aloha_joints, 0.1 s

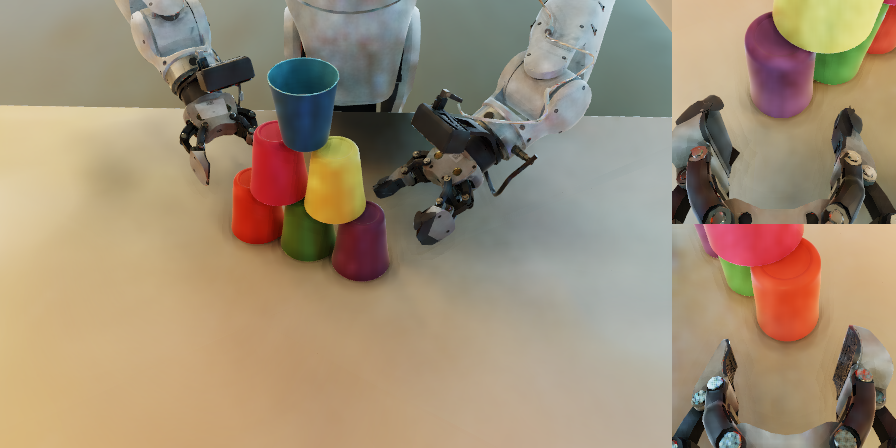R joints -115 -48 68 -115 -69 5 6, 303 -148 56, 76 46 -47, 51 -86 -1, 86. L joints 81 -60 -59 -90 72 -31 -9, 391 74 57, 45 -76 -47, -86 -51 1, 83. Camera 959 -10 595, -71 0 -70, 0 100 1
[1.421, -1.044, -1.029, -1.576, 1.261, -0.547, -0.162, 0.69, -2.016, -0.840, 1.192, -2.015, -1.206, 0.088, 0.111, 0.72]

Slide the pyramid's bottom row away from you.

[1.394, -1.075, -1.012, -1.527, 1.286, -0.544, -0.143, 0.70, -1.971, -0.866, 1.170, -1.973, -1.216, 0.077, 0.115, 0.72]
